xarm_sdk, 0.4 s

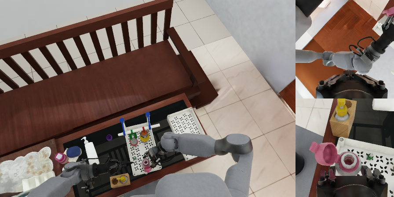R 289 69 83, -24 45 -86, 89 46 0, 58. L 250 138 369, 16 -99 -1, 70 12 -71, 0. Camera 65 52 1461, 44 -1 -90, -3 -100 -1
right.set_servo_cartesian([289.5, 69.3, 82.9, -179.7, -30.2, 117.3])
right.set_gripper_position(560)
left.set_servo_cartesian([250.2, 137.9, 369.5, -90.5, 45.0, -170.9])
left.set_gripper_position(0)

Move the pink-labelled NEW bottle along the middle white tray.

right.set_servo_cartesian([289.6, 69.3, 70.6, -179.8, -30.1, 117.2])
right.set_gripper_position(158)
left.set_servo_cartesian([250.2, 138.2, 369.4, -90.5, 45.0, -171.0])
